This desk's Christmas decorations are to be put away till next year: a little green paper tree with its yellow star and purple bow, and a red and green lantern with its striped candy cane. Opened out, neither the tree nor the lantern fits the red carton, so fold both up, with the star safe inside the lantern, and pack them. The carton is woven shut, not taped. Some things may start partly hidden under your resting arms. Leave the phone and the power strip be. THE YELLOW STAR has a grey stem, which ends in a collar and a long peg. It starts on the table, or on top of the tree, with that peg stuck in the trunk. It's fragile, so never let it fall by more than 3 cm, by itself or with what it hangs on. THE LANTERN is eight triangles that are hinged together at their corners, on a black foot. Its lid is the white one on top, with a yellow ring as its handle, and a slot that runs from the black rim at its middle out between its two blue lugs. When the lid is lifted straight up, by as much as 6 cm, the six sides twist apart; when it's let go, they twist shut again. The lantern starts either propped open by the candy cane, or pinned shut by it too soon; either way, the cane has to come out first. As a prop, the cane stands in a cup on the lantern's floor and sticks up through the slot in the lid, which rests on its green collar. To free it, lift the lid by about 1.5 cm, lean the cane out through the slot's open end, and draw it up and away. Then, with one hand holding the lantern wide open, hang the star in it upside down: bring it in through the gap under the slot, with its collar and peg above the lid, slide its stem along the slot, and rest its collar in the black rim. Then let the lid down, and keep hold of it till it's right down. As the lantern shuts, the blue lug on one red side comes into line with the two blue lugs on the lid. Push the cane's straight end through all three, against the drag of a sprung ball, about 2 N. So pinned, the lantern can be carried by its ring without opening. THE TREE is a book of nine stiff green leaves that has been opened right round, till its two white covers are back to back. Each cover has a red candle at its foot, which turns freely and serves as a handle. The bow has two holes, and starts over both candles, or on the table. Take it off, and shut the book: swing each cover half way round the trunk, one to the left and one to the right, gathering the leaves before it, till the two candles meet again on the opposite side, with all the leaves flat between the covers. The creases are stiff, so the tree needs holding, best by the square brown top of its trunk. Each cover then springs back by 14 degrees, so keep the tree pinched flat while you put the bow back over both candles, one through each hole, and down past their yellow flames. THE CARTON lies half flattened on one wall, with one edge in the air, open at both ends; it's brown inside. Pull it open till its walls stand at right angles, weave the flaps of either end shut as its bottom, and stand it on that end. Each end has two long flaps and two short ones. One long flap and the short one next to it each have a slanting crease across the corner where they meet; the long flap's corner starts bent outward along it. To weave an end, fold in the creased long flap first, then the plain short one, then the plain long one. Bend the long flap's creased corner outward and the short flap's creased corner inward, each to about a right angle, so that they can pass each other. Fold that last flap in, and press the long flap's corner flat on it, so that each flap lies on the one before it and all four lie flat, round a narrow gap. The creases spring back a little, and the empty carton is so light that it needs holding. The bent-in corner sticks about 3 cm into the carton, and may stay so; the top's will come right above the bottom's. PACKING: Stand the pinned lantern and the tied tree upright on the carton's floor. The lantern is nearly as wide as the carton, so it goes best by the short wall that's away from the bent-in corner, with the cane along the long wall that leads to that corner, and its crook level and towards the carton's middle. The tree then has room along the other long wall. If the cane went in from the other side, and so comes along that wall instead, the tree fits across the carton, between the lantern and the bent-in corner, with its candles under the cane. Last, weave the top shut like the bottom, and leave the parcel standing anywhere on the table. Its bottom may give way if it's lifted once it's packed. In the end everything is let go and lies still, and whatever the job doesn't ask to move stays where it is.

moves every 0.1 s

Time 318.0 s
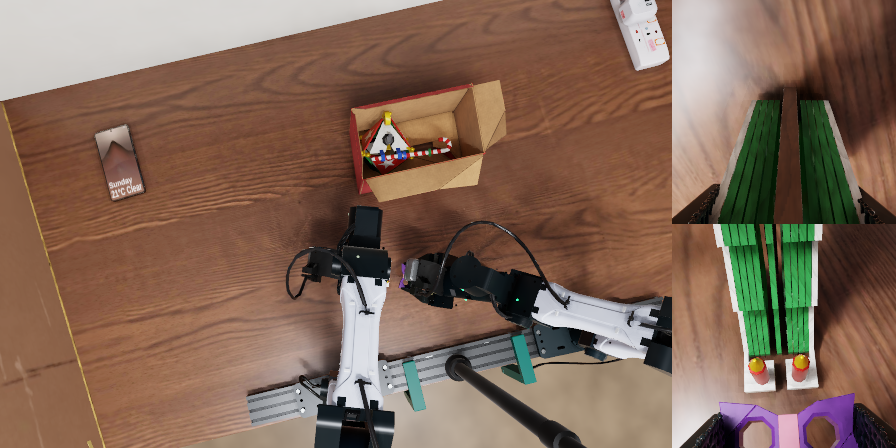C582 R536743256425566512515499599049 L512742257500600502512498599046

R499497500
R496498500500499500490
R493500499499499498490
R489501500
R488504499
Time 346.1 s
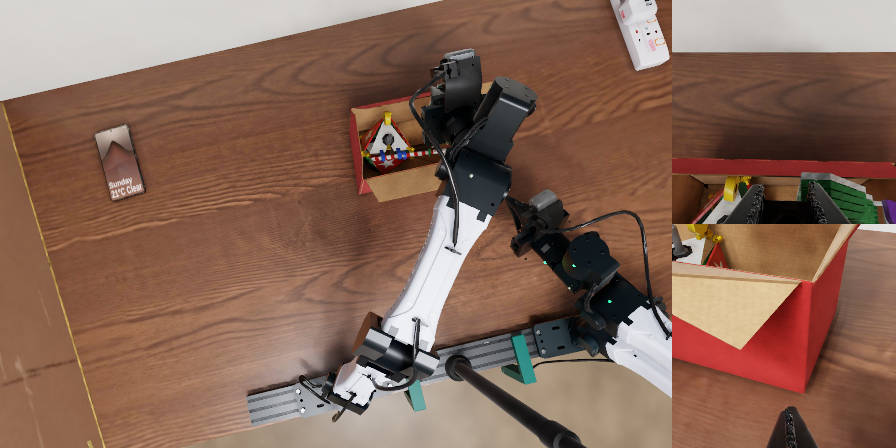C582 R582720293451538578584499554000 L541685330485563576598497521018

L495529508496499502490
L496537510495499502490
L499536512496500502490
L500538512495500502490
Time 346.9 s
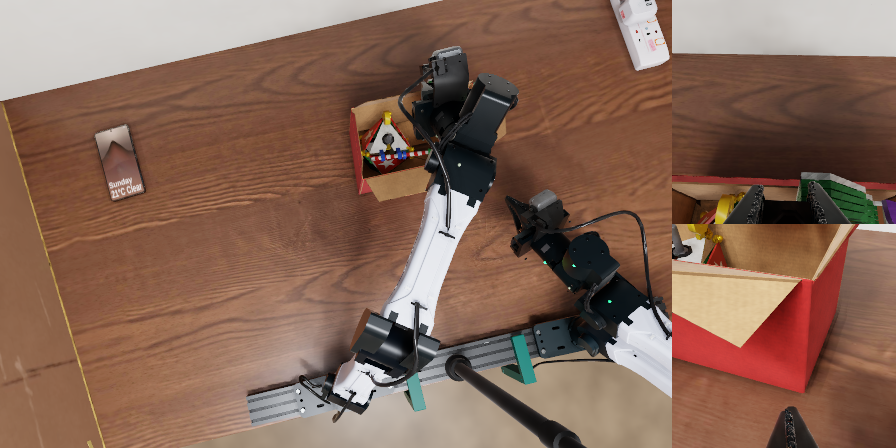C582 R582720293451538578584499554000 L539694336484561577597496523018

L501537504496501501490
L501539504496501501490
L501541502496501501490
L500539501496500501490
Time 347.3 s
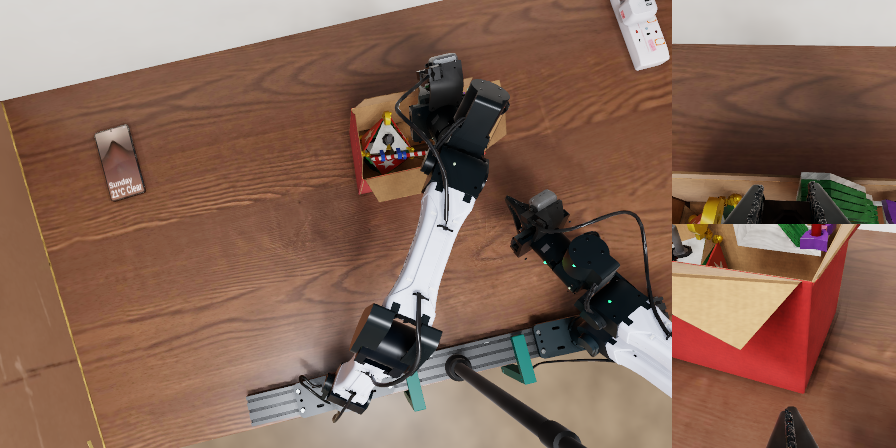C582 R582720293451538578584499554000 L539703337484562577597497523018

L501545501494500502490
L501550501494500502490
L501546502494500502490
L501549500493500502490
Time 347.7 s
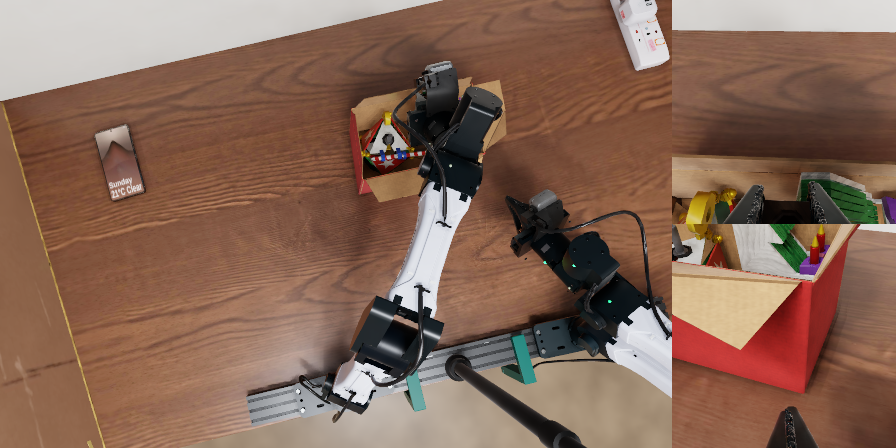C582 R582720293451538578584499554000 L539710337484562577597497523018

L501549501494500502490
L501550500494500502490
L501551499493500502490
L500544499493500502490
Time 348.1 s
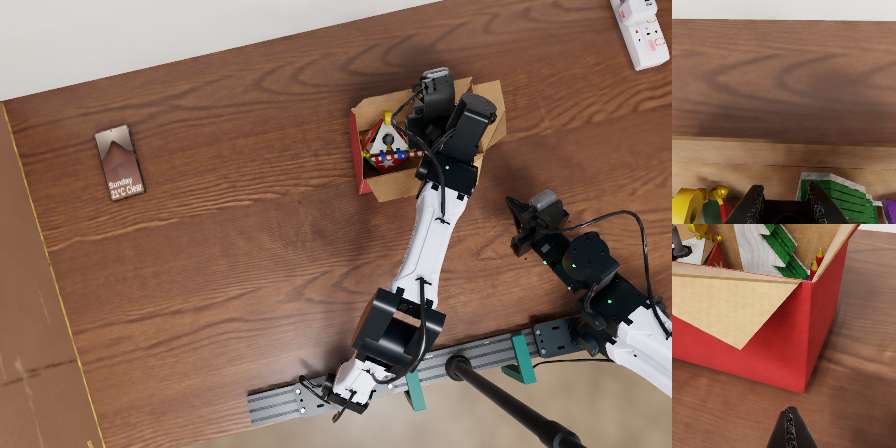C582 R582720293451538578584499554000 L539717338484562577597497523018

L501539499494500502490
L501536499495500502490
L500537498495500501490
L500539497495500502490
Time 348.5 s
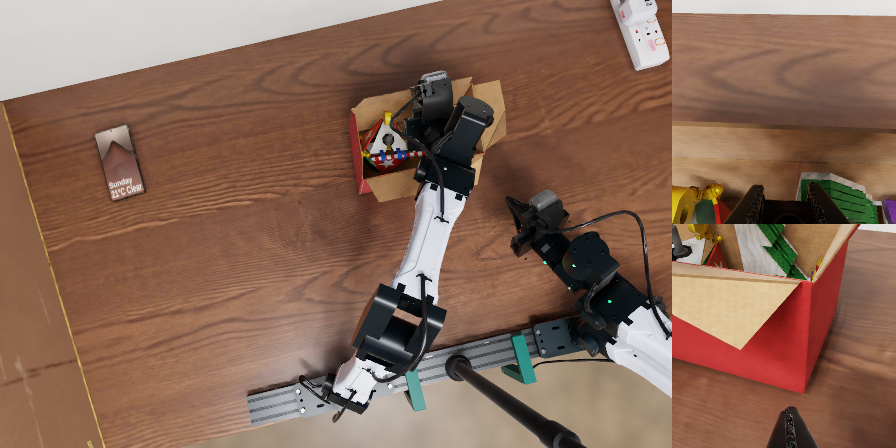C582 R582720293451538578584499554000 L539720338484561577597497523018

L500536497494500502490
L500534498495500502490
L501534498495500501490
L500536498495500501490
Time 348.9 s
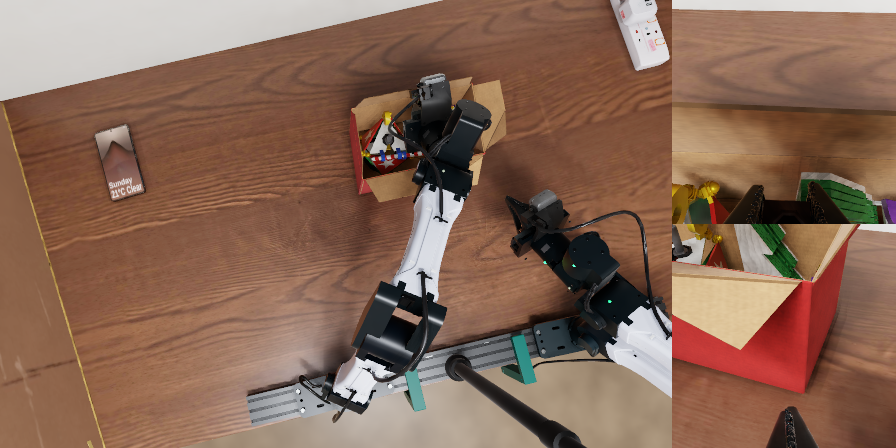C582 R582720293451538578584499554000 L539722338484561578597496523018

L500537498495500501490
L500535498495500502490
L500533497494500502490
L500530497494500502490
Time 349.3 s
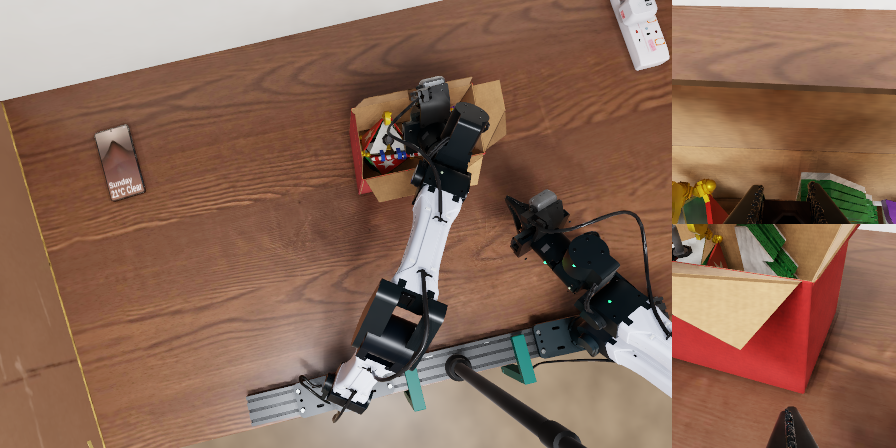C582 R582720293451538578584499554000 L539724338485560578597496523018

L500529497494500502490
L500528497494500502490
L500528498495500502490
L500529498495500502490
L500529497494500502490
L500529497494500502490
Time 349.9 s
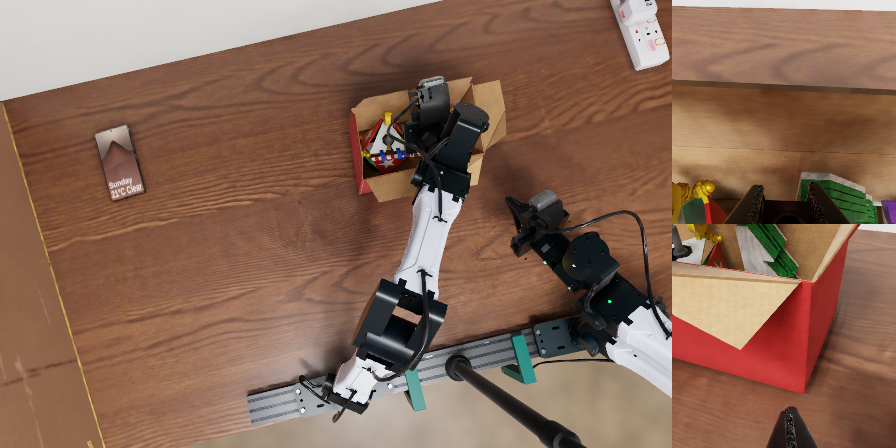C582 R582720293451538578584499554000 L539724338485560578597495523018

L500528497494500502490
L500528497494500502490
L500528497494500502490
L500528497494500502490
L500528497494500502490
L500525497495500502490
L500517497496500501490
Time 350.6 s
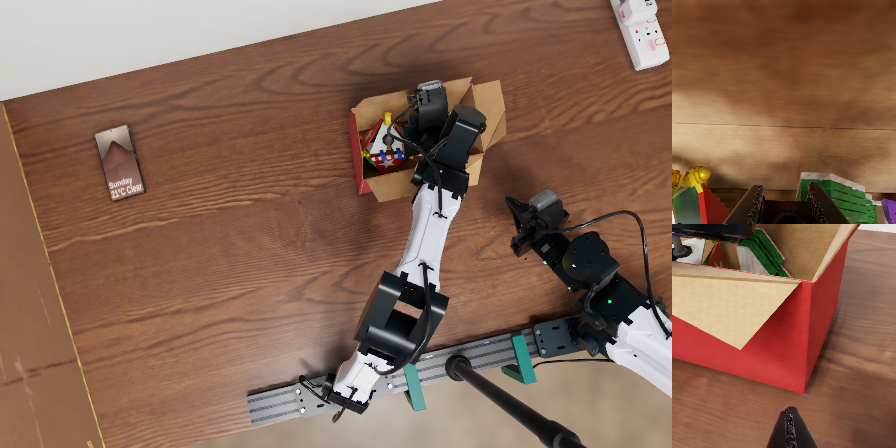C582 R582720293451538578584499554000 L539729338484563576597498523018

L501506499
L501506499
L501506499
L501506499
L501506499
L501506499
L501505499
L501505499
L501505499
L501505499499500500519
L501505499499500500519
L501505499499500500515
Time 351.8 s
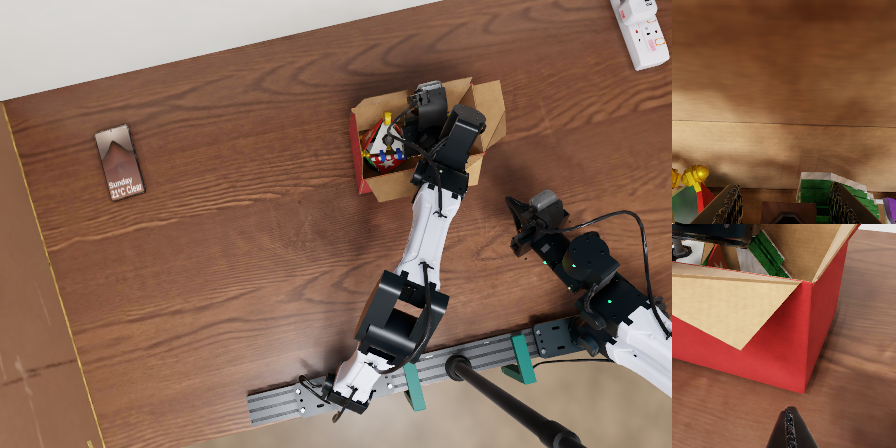C582 R582720293451538578584499554000 L539730338484563576597498523035

L501503499
hold
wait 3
L503487496501501500500
L506472494502501500500
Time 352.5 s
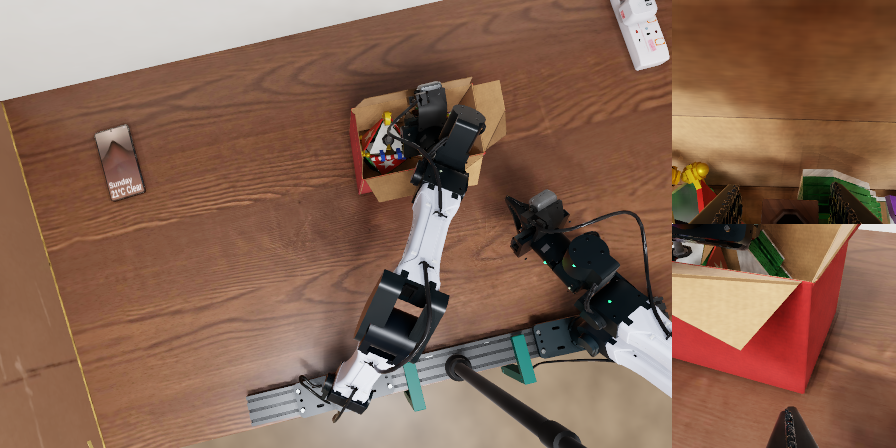C582 R582720293451538578584499554000 L539731337483564575597499523035

L508457493504501500500
L508442492506500499500
L511430492509501498500
L510429497511500497500
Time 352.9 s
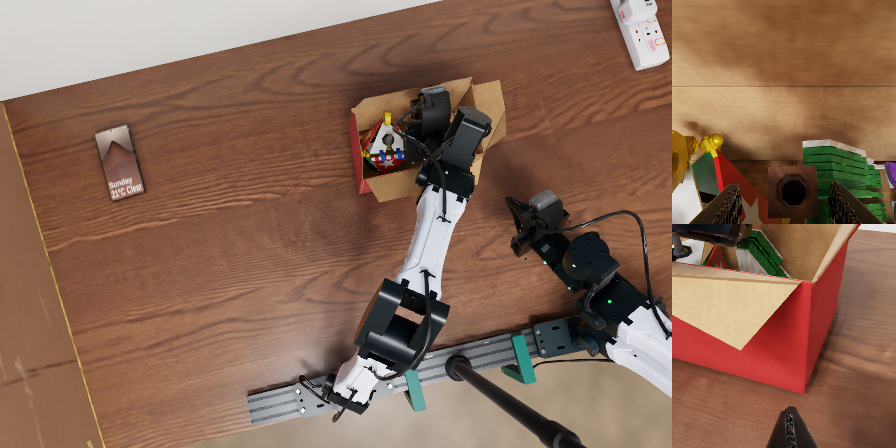C582 R582720293451538578584499554000 L540727333483568572598502522035

L506422496512499497500
L502422492511499497500
L500423489511499497500
L492423490511501495500
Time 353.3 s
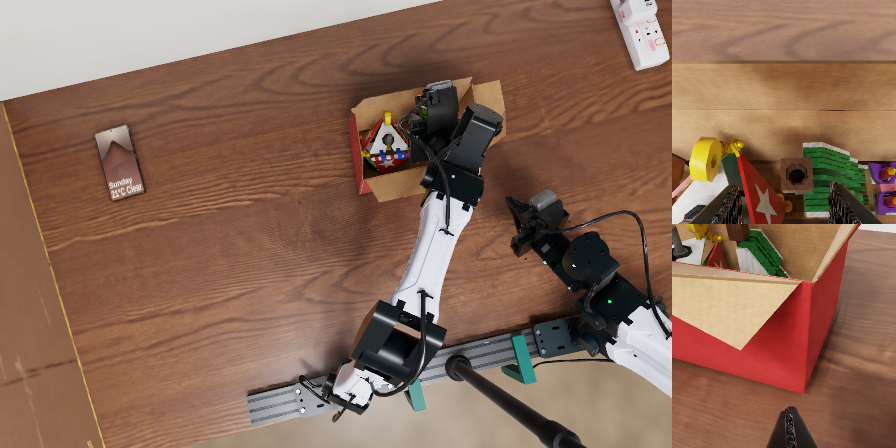C582 R582720293451538578584499554000 L539714330483567572598501522035

L483425490510502494500
L482435492508503494500
L476450494506509492493
L474465493504515490493
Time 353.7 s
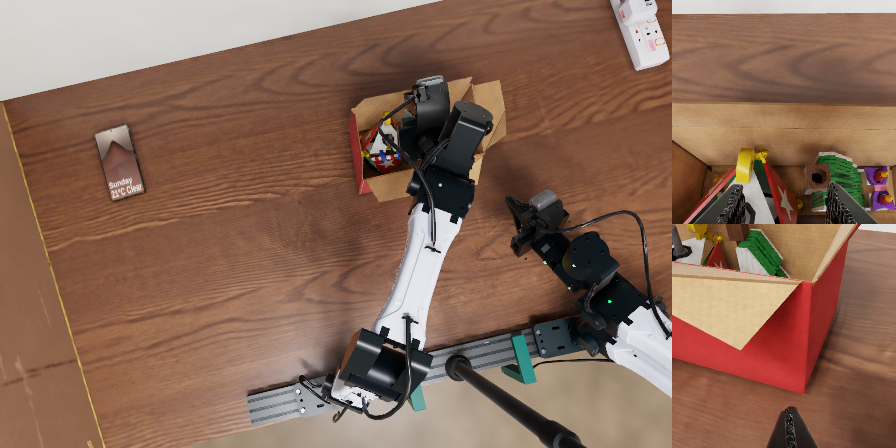C582 R582720293451538578584499554000 L533704327489566574598495519031

R485497500501500501500 L475474490503519491491
R471494501502500502500 L480479489502521492494
R461491502502501503500 L487479489503522492500
R473487505502503503500 L496479491504518494500
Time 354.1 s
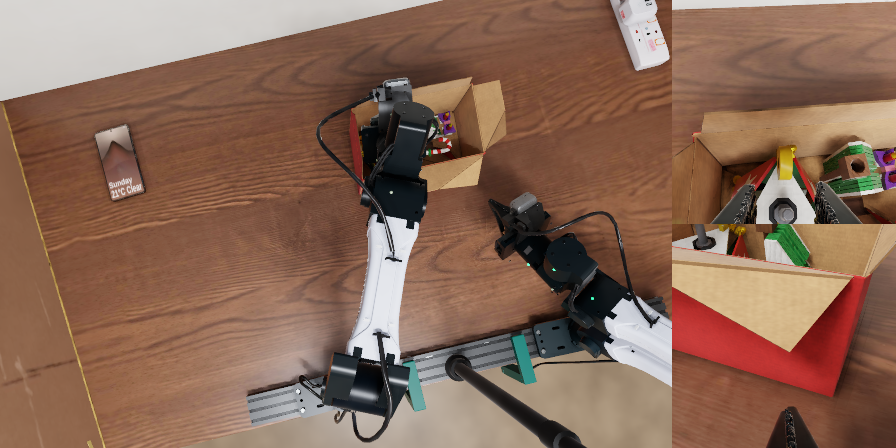C582 R574722292449539576583499556000 L523703325504568573599487507024

R471484507503506504500 L492478488503519493494
R466488507503507504500 L486479485502522491494
R471491506502506503500 L486479485502518493500
R472493506501508503500 L485476489504520492493
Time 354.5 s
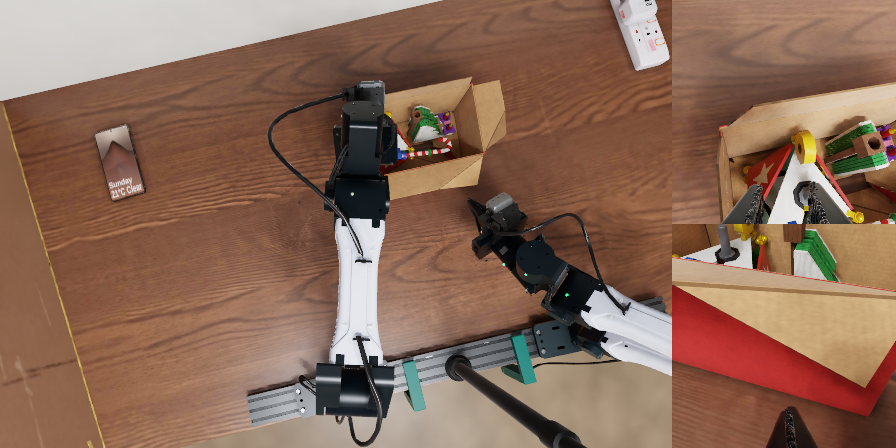C582 R564723292451539578585499553000 L515703323519570569598479495017

R466492506502509504500 L486473493505523491493
R470490505502507504500 L491471496506520492500
R470493505502507504500 L486468499508521492500
R465493505502508504500 L485474496506524491500
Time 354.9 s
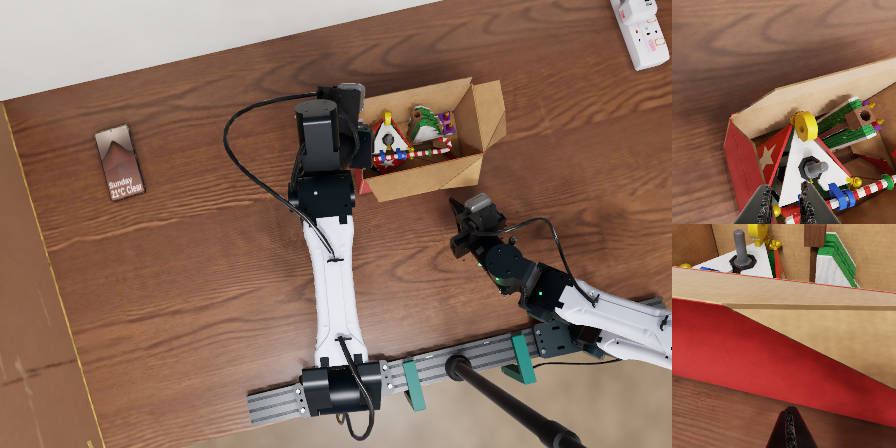C582 R556724293455538581587499549000 L510701321533569564594471483013

R470493504501506503500 L489479498506520493500
R477494508501507502500 L488481499508521492493
R482495512501507501500 L490481496508524491493
R478497512501505501500 L491493498509521492494
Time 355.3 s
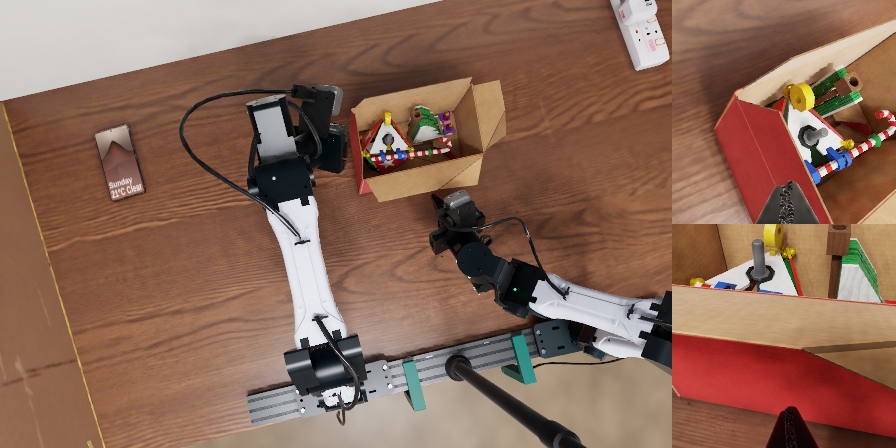C582 R547726295460538583590499544000 L502702318552567553585459468001

R478496510501504501500 L493505502510515495500
R482493507 L502503501509511497500
R486493504 L509508500507508498500
R490495503500501500500 L510512501505506499500
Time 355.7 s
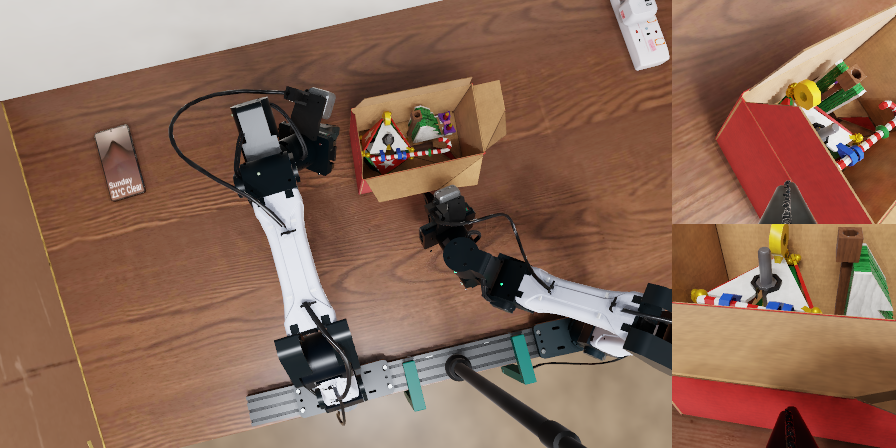C582 R544726297462538584591499542000 L500707319558563552582459460000

R490497502 L511514499503505499500
R490495502 L510506500504504499500
R491494501 L508504500504504499500
R492494501 L508503500504504499500
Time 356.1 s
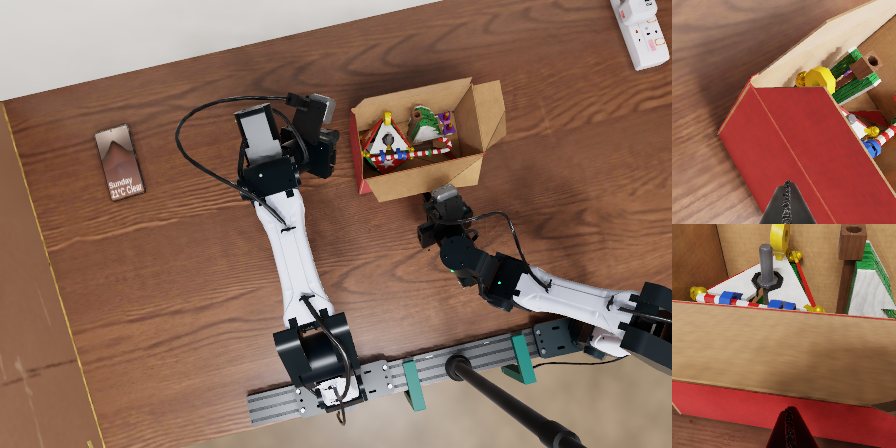C582 R543726298462539584591499541000 L500712319558563552582459459000

R492494501 L508502500504503499500
R492494501 L509502500503503499500
R492495500 L509501499503503498500
R493495500 L508500500504503498500
